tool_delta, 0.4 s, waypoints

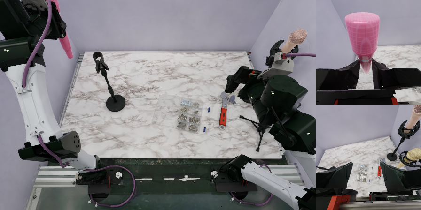R 291 458 371, 5 19 98, 98 16 -8, 87. L -336 361 531, -1 20 98, 100 6 0, 34. Camera 840, 1 86 50, 100 -1 0

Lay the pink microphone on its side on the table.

R500500500 L348460530496436495466
